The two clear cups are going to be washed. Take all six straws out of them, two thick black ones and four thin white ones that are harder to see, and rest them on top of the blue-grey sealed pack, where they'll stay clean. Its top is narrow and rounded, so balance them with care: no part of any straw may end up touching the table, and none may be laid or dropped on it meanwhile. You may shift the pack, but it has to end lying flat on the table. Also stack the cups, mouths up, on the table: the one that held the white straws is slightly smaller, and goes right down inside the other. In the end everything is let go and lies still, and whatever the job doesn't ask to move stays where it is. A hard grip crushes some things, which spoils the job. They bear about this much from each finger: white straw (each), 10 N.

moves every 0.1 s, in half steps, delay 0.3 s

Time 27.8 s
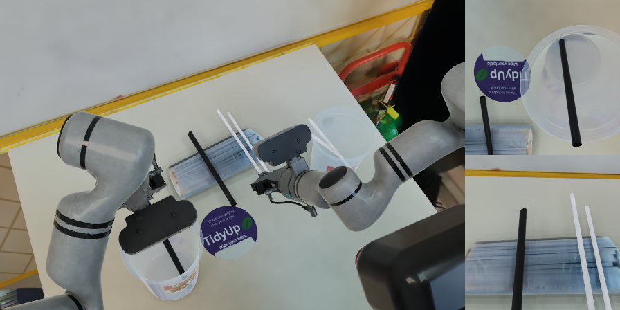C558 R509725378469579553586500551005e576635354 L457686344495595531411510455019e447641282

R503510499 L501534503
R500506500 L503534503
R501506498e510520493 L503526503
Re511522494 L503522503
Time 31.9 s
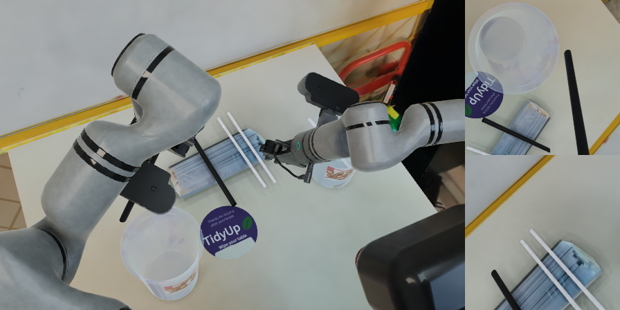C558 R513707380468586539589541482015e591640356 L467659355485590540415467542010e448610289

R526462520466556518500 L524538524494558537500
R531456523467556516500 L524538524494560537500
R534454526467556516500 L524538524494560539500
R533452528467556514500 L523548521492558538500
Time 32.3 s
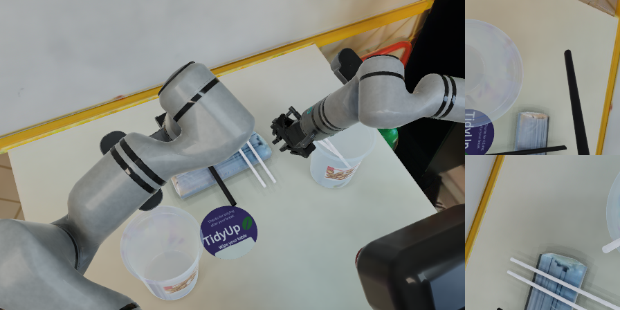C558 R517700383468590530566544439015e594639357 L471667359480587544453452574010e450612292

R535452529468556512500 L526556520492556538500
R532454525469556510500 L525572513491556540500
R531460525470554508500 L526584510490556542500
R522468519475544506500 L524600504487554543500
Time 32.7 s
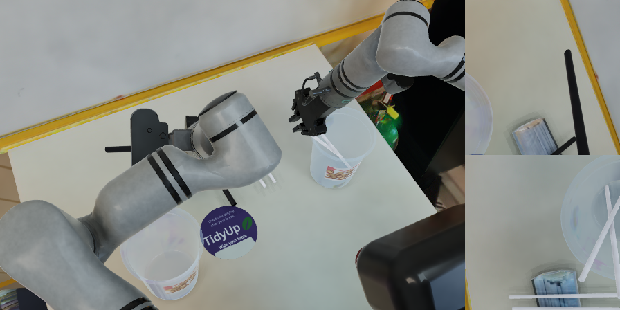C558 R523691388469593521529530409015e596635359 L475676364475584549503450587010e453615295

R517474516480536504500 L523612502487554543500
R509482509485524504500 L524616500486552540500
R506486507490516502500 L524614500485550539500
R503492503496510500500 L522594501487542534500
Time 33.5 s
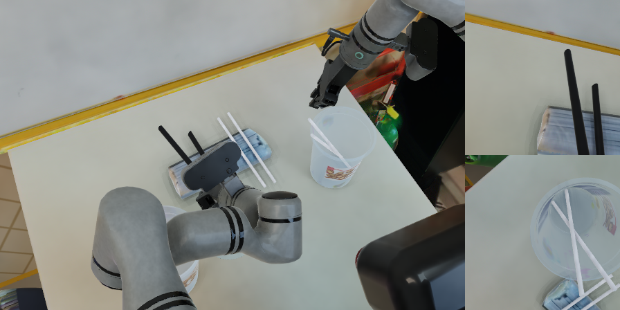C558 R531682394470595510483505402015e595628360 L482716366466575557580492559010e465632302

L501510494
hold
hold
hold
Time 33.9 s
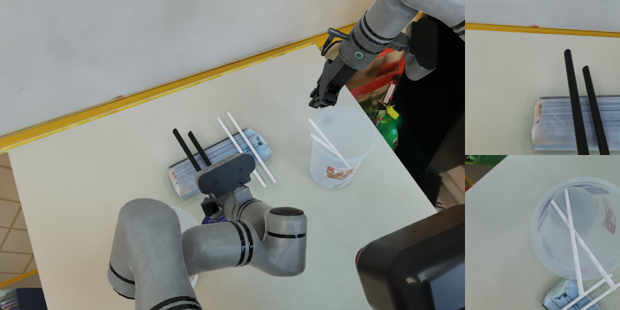C558 R530682394470595511482505402015e595628360 L484722366466574558586500551010e468638302

R506514501 L500514500
R513530499 L499528502
R517550501 L503536499
R513552501500498500500 L504532500e505538485
R511548500 L504528500e501538483
R506534501 L502522496
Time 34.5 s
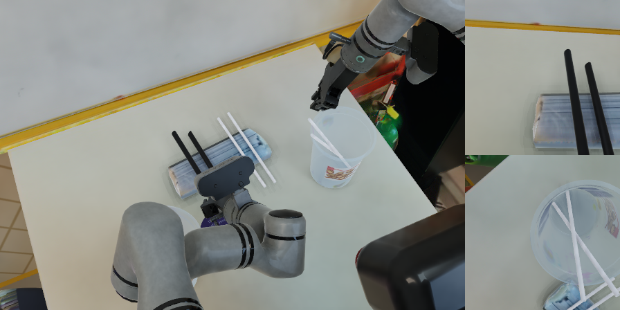C558 R532685394470595511482506402015e597630360 L484725366466574558586500551010e469641301

R502528501 L501512498
R496524500 L500506500
R497522501 L501506498
R497520501 L503506499
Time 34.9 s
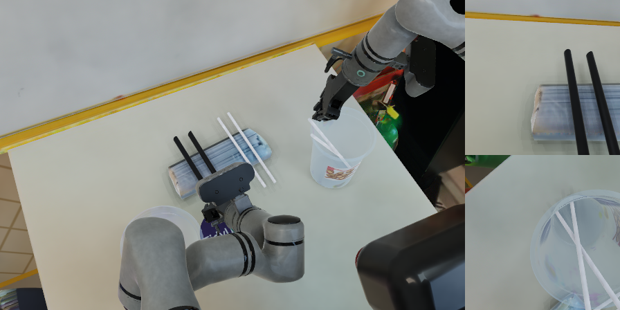C558 R533693394470595511483506402015e599635359 L484730367466574558586500551010e469646299

R497518501 L501504498
R498516499 L500504500e497512492
R497516501 Le497512492
R497518501
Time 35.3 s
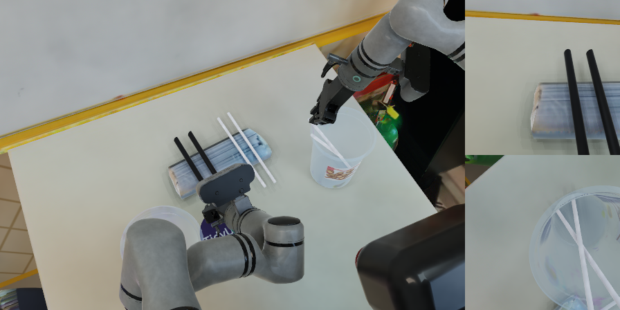C558 R532697395469595511483506402015e599637358 L484731367466574558586500551010e470646299

R500512500500500500492
R501506498500500500492
R500502500500500500495
R500502500
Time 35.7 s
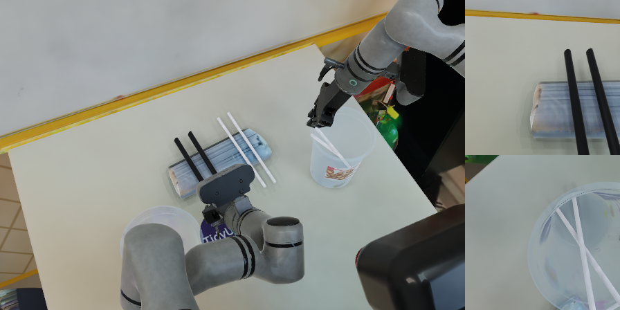C558 R532699395469595511483506402014e598638358 L484731367466574558586500551010e470648298

hold
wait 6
R502490501 L500498500500502500509
R502478501 L500498500500502500509
R500450500 L498500499500500500507
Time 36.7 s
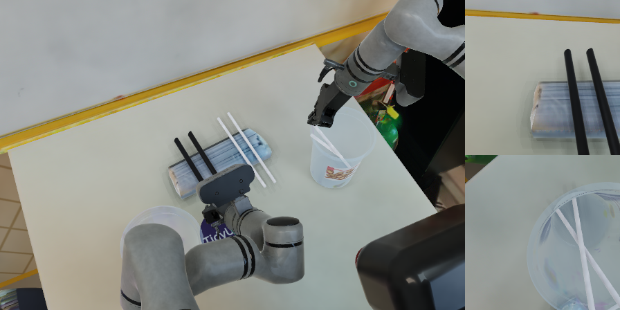C558 R532700395469595511483506402005e598638358 L484731367466574558586500551010e469648298

R498430499 L498500499
R497404501
R497390501
R497384503504496502500 L501488498
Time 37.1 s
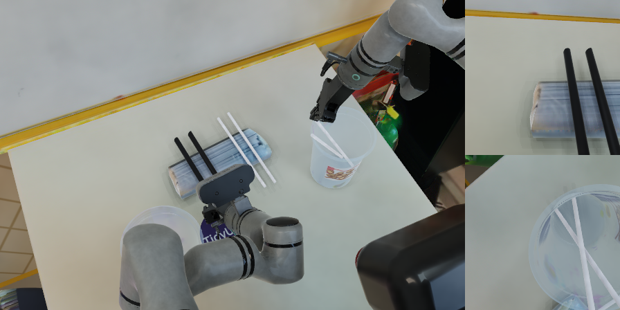C558 R532694395470595511483506402005e597634359 L484731366466574558586500551018e469648298

R497386501504494500500 L502478496
R497404501510482498500 L497456501
R494418499516472498500 L491440505498502499500
R495452496522462495500 L479420513496502498500
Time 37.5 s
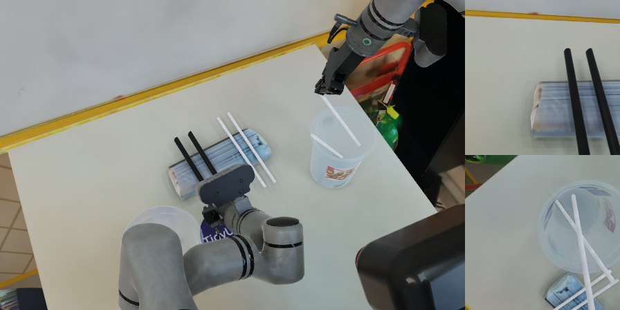C558 R532673395470595511485506401005e595622361 L484730366466575558586500551018e468646298

R492474494527454493500 L471410516496502498500
R486508487530448492500 L453410512496502498500
R482532486533444491500 L442418502495502498500
R478560481533442486500 L425428486495502498500
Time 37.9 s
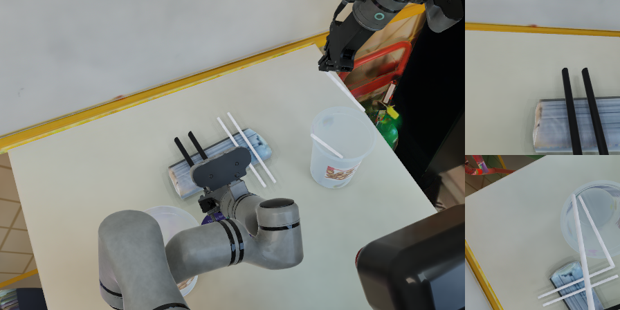C558 R531660395469594516509520402005e593614361 L483717367468576556587500549018e463638299

R471570476533442484500 L420436473497502497500
R467580472532442482500 L407450454
R465584471532444482500 L403456443498498499500
R463586470532444482500 L402460436496498498500
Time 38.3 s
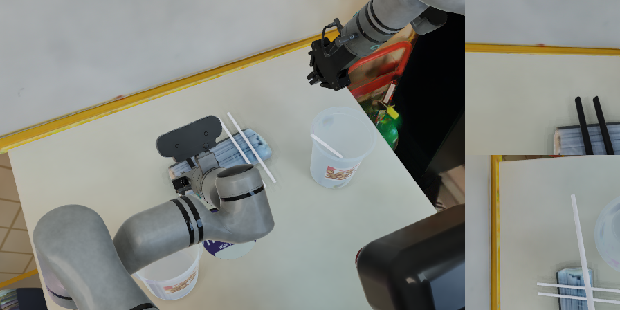C558 R527668392469591526549539422005e596620361 L472702366472579554589500546019e452625293

R463586470533444480500 L402458436496498498500
R463586470532444477500 L402458434
R461584469532444477500 L402458434498498499500
R461582469533446475500 L404460431
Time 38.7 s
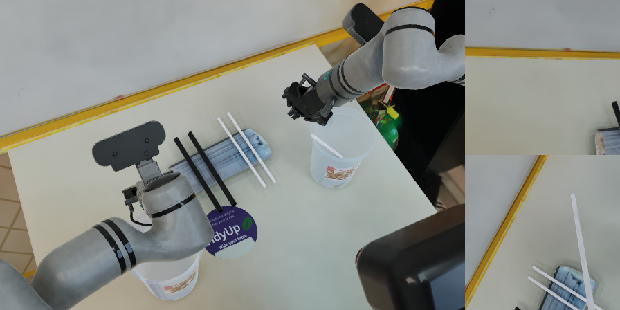C558 R520685386469588535581544461005e594629360 L454693355474581553589500545019e439614275

R461584469534446474500 L406460427
R458580470532448473500 L414462424498498499500
R460576471530450472500 L418464424
R465562476526458477500 L431468434
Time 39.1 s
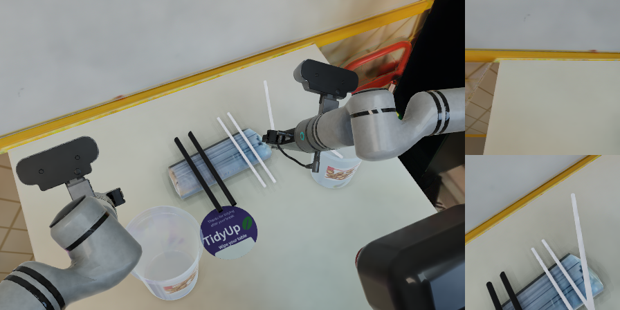C558 R513703381469584544595531507005e589637357 L435685341474581552590500544019e436601254

R470550478522468481500 L445476442
R478534486515478487500 L463482461
R484524486509484491500 L473488472
R493508497506492496500 L490494489
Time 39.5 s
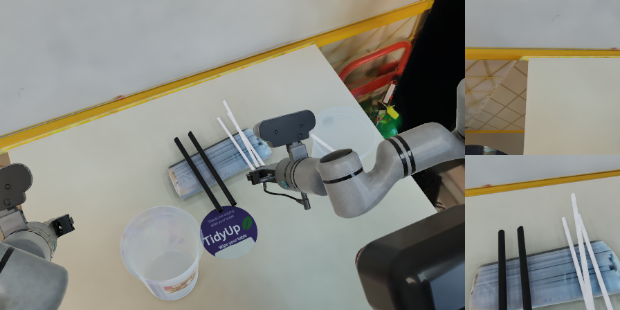C558 R507718377470580551591508541005e580642353 L421678328475582551590501543019e441589238

R495500498 L495498496
R496498500
hold
hold
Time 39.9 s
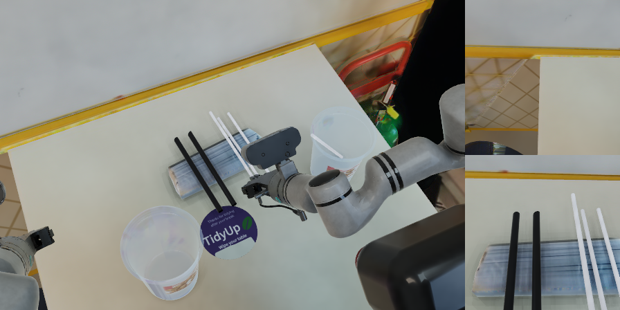C558 R504722375469579553587500550005e576643351 L417677323474582551589500545019e444585234

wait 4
R500512500
R499524497
R500522496
R500520496
R500520500
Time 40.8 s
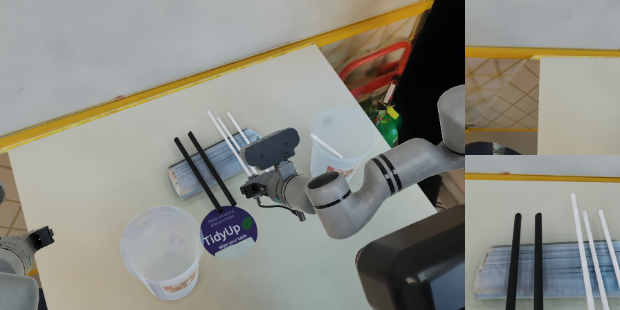C558 R504723375469578554586500550005e576644350 L417676323474582551589500545019e444585234

R502520496
R501518498
R501518498
R503514499
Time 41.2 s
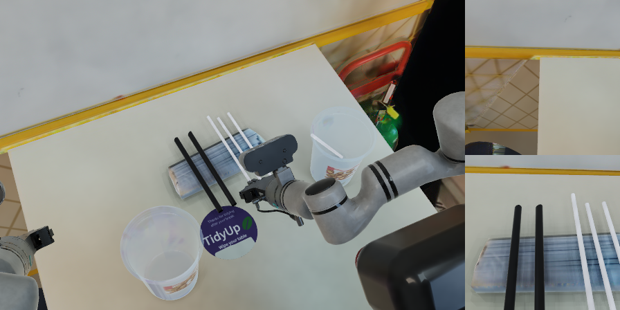C558 R503727375469578554586500550005e575646349 L417676323474582551589500545019e444585234

R502512496
R503512499
R503508499e497494501
R503504499e497492503
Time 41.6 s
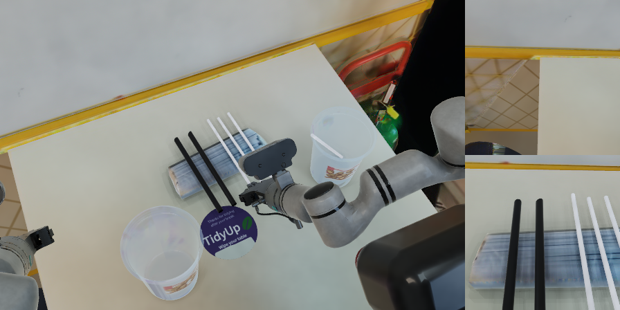C558 R503730375469578554586500550005e575647348 L417676323474582551589500545019e444585234

hold
hold
hold
hold
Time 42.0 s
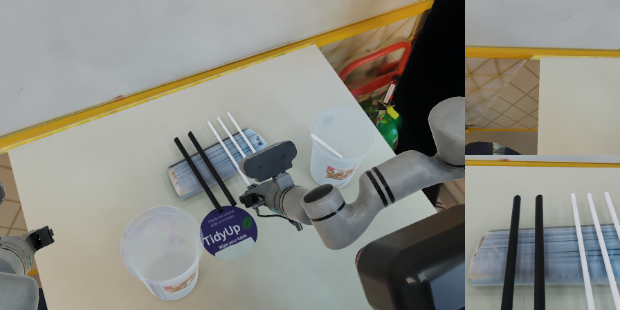C558 R503731374469578554586500550005e575647348 L417676323474582551589500545019e444585234

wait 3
R500500500500500500511
R500500500500500500511
R500500500500500500508
hold
hold
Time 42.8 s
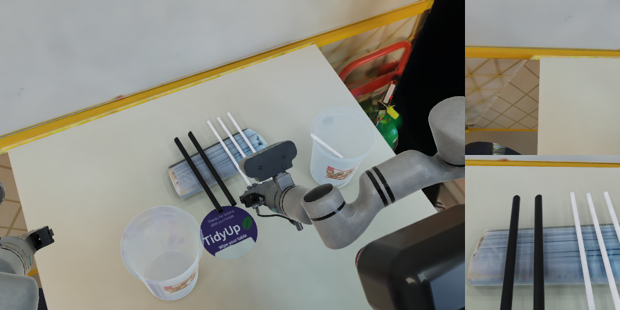C558 R504731374469579554586500550010e575647348 L417676323474582551589500545019e444585234

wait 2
R501490498
R502478496
R505462498494504504500
R509452500490510507500
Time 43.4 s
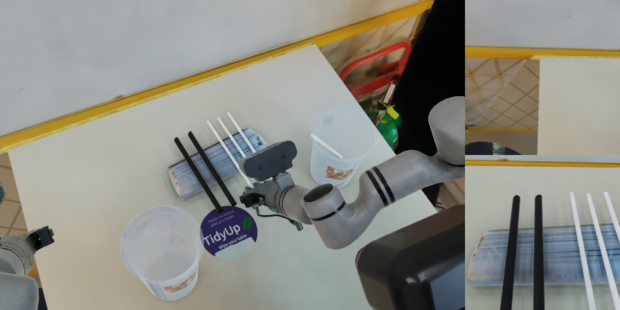C558 R504731374469579553586500550015e575646348 L417676323474582551589500545019e444585234

R519442506485520513500
R524436506479524517500
R533442515471534520500
R538450517463542523500
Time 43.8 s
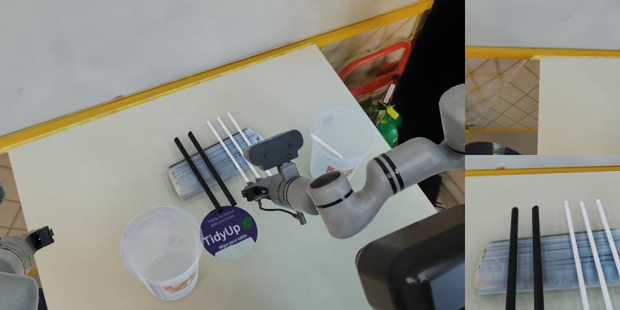C558 R505723373468580550589506546015e578643351 L417676323474582551589500545019e444585234

R540456518459546523500
R539460520460548521500
R536462516459550519500
R535464514457550518500
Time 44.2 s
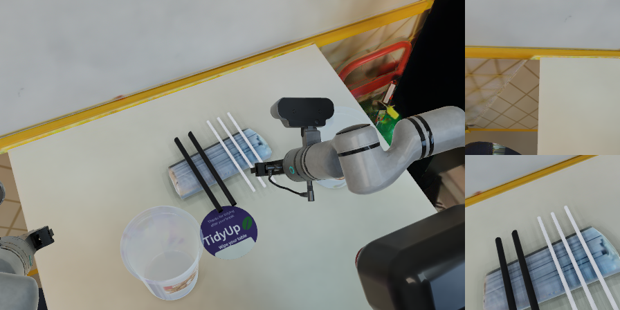C558 R510711375466585539594529518015e588638356 L417676323474582551589500545019e444585234

R535466514459552514500
R535468514458552512500e527480508
R535462514456550511500e523474508
R538454517457552509500
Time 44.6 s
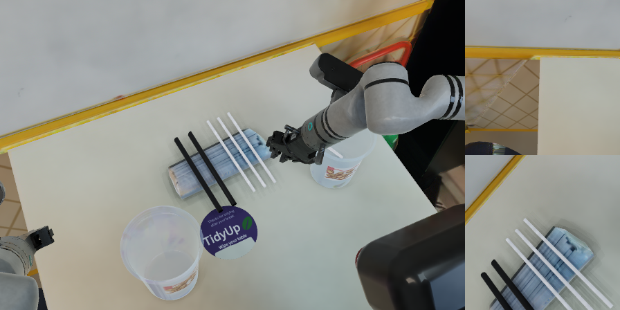C558 R516702377465590525587541473015e597636359 L417676323474582551589500545019e444585234

R542450519459550504500
R545446518460548502500
R538446517467540500500
R535452516474532499500
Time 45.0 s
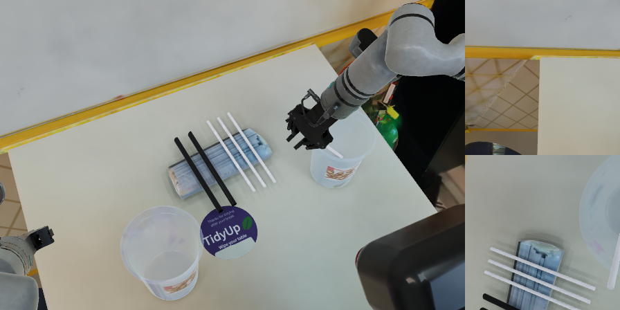C558 R522695380464593511569534436015e601632360 L417676323474582551589500545019e444585234

R524464511482524501500
R518476508487516499500
R510488502494506499500
R502494501
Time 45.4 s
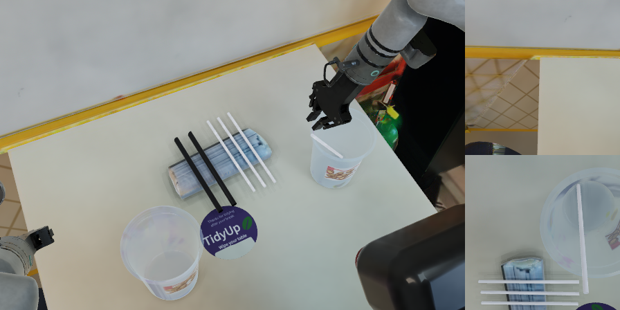C558 R530684383465594497544514411015e602625361 L417676323474582551589500545019e444585234

hold
hold
hold
R506516505
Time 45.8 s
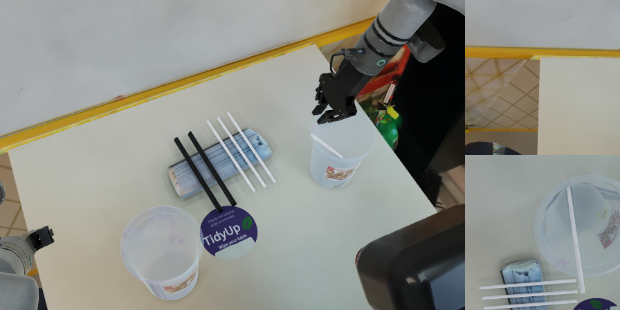C558 R532681384465593495540511409015e602623361 L417676323474582551589500545019e444585234

R512530508
R511548509
R507552508
R504548506
R505534504
R499528502
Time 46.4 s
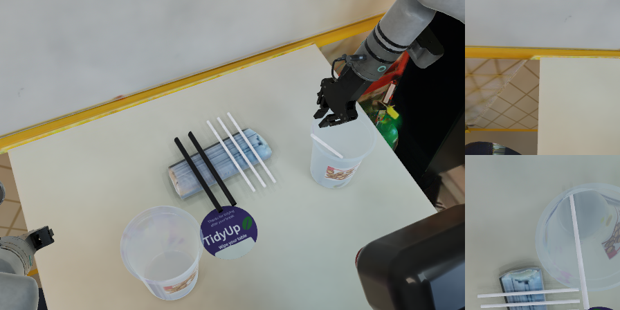C558 R534687386464593496540511409015e604626361 L417676323474582551589500545019e444585234

R496524500
R495522498
R496520498
R496518500
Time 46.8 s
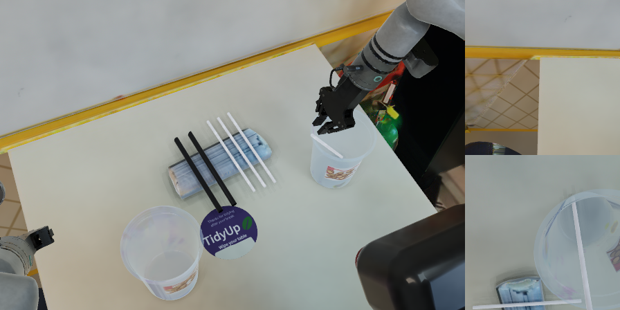C558 R534694386465593495540511409015e604630360 L417676323474582551589500545019e444585234

R497516501
R496514498
R496516498
R498512499500502500492
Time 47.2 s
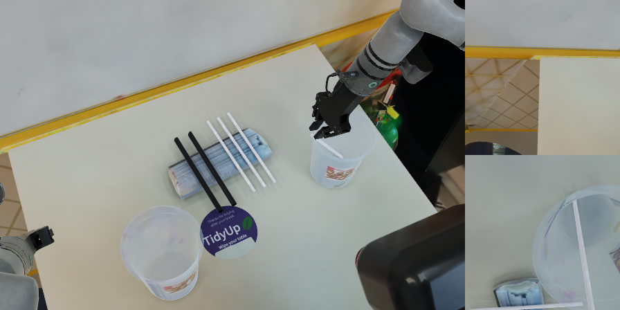C558 R533697386465593495540511409015e603631360 L417676323474582551589500545019e444585234

R500506500500502500492
R500502500500500500495
hold
hold
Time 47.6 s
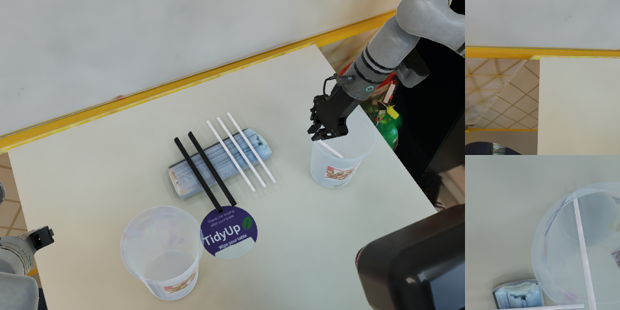C558 R532699386464593496539511409009e603633360 L417676323474582551589500545019e444585234

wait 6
R502488501
R502476501
R500450500
R498432499
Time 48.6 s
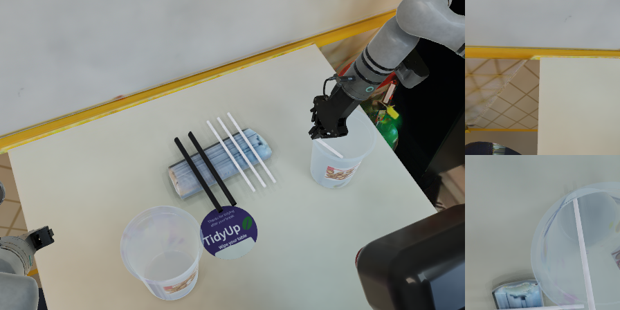C558 R532699386464593495539511409005e603632360 L417676323474582551589500545019e444585234

R497404501
R499388502
R496382500504496500500
R495384498506494501500
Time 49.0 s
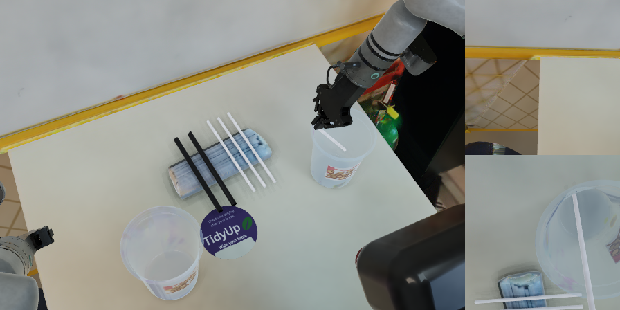C558 R532689386465593495539510409005e602627361 L417676323474582551589500545019e444585234

R490402493514484502500
R487422490522474501500
R479464484529462500500
R471494482536456498500
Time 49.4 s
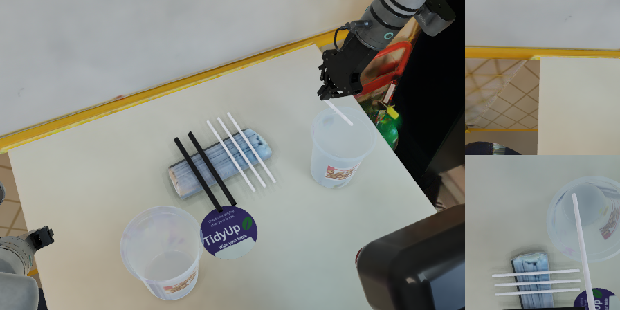C558 R532667386465594497543513411005e599614361 L417676323474582551589500545019e444585234

R466538483541452496500
R462568483544448494500
R459596479542446488500
R454606480542446488500
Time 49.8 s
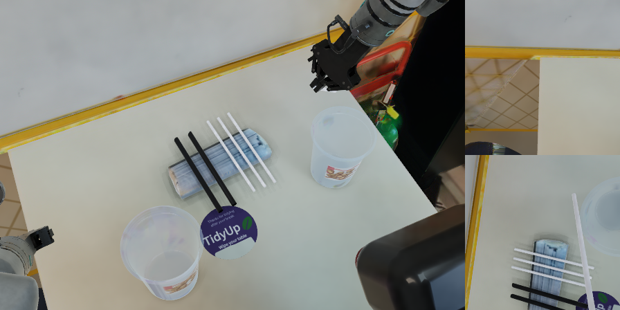C558 R526661383464593509566532432005e598611361 L417676323474582551589500545019e444585234

R452612476541448486500
R452612474543448482500
R449610473542448479500
R447608472540448479500
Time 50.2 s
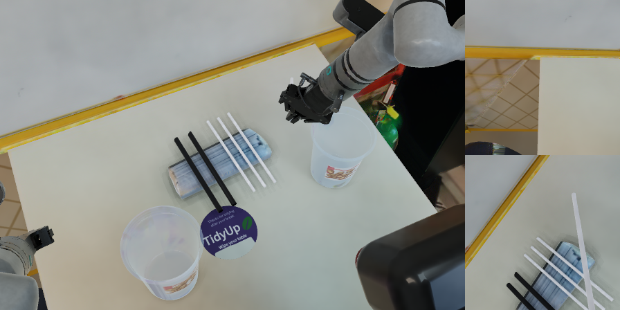C558 R518680380465590526588541474005e596622361 L417676323474582551589500545019e444585234

R445602471539450476500
R448598470539454476500
R453582472534460478500
R461570474526468481500
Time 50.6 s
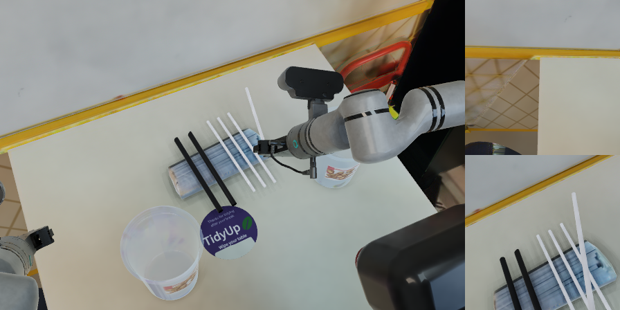C558 R509703377468585541594526520005e586632358 L417676323474582551589500545019e444585234

R471546482517478486500
R481532485511486490500
R489514495506494496500
R496506494
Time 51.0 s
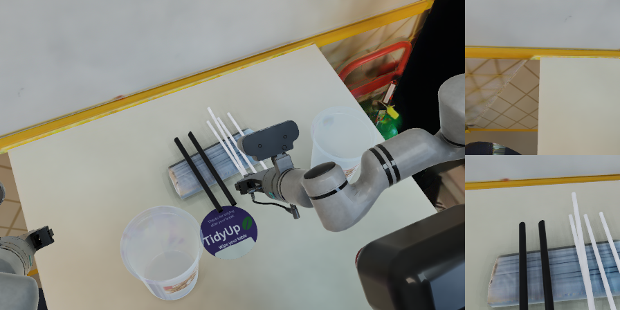C558 R501718373468580551589506545005e574639351 L417676323474582551589500545019e444585234

hold
hold
hold
R500512500
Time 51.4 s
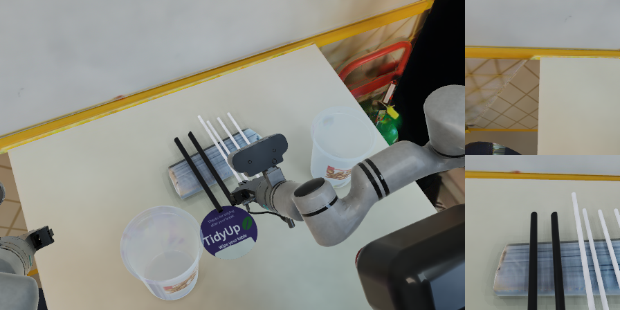C558 R499722371469579553586500551005e570641348 L417676323474582551589500545019e444585234

R500524500
R501522498
R502520496
R501518498
R503520499
R502518501
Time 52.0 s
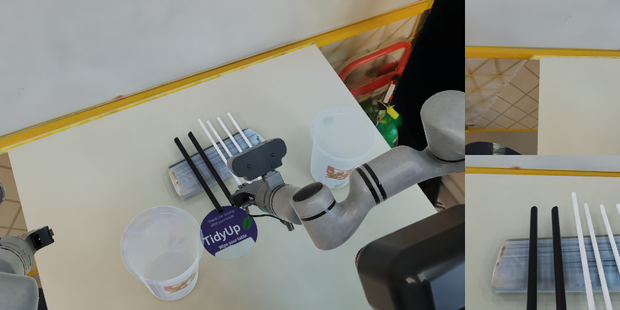C558 R499725372469578553586500551005e570643347 L417676323474582551589500545019e444585234

R503516499
R501512498
R501512498
R500512500
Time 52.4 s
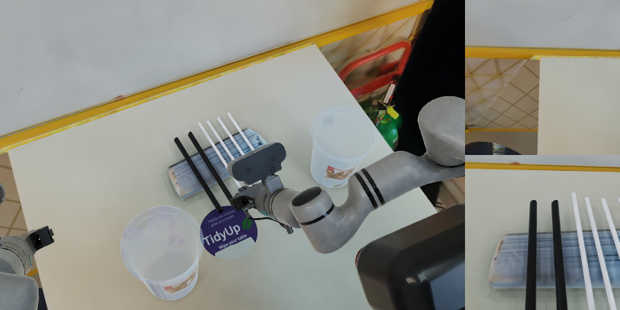C558 R499729372469578553586500551005e570645346 L417676323474582551589500545019e444585234

R503508499
hold
hold
hold
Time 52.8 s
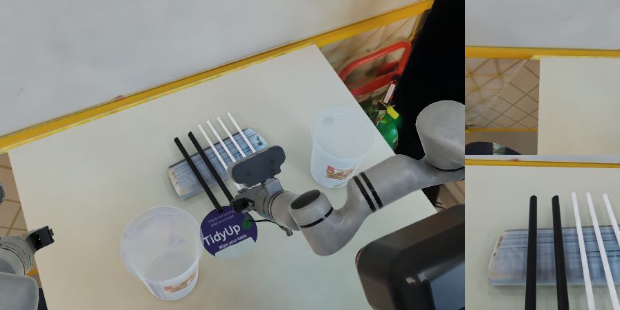C558 R499731371469578553586500551005e570646346 L417676323474582551589500545019e444585234

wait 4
R499500502500500500511
R500500500500500500511
R500500500500500500508
hold
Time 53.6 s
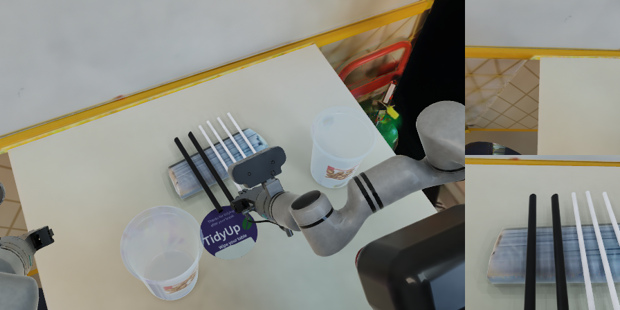C558 R499731371469579553586500551006e570646346 L417676323474582551589500545019e444585234

hold
hold
hold
R501490498
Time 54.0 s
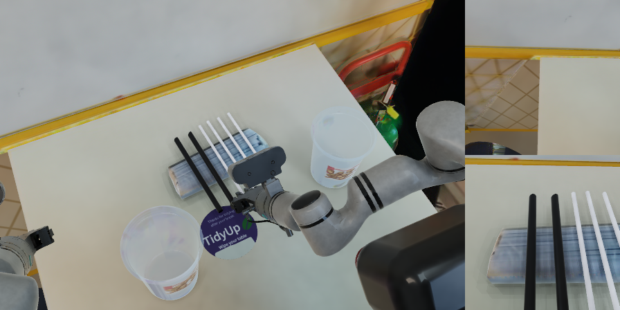C558 R499731371469579553586500551015e570646346 L417676323474582551589500545019e444585234

R502478496
R506458501500500500517
R513444506500500500517
R526428520500500500511
R538416528
R551412543500498500500
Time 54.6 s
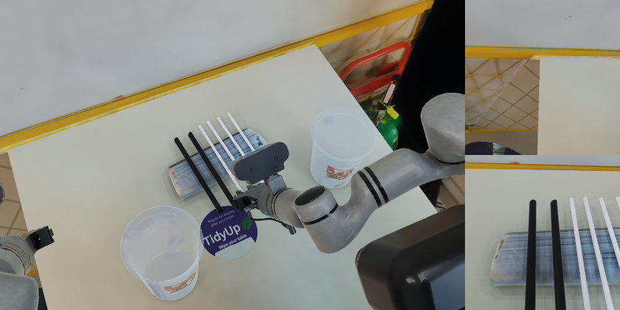C558 R500727370469579553586500551021e570644347 L417676323474582551589500545019e444585234

R559416550
R572424559495494498500e594422540
R579432559491488496500e611416532
R573446557492490499500
